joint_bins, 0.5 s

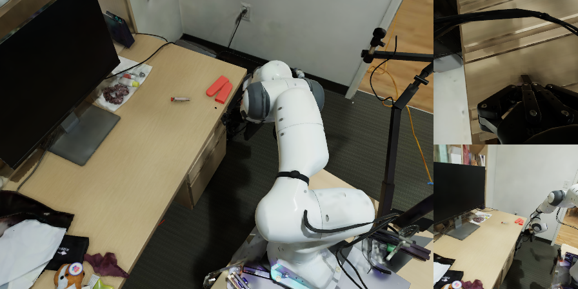R joints -48 75 5 -81 101 140 -134, 568 -400 -165, 77 16 -61, -3 98 22, 1. Camera 8 326 1092, 33 -41 -85, -79 -61 -1

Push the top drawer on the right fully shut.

128 128 128 128 129 128 128 1
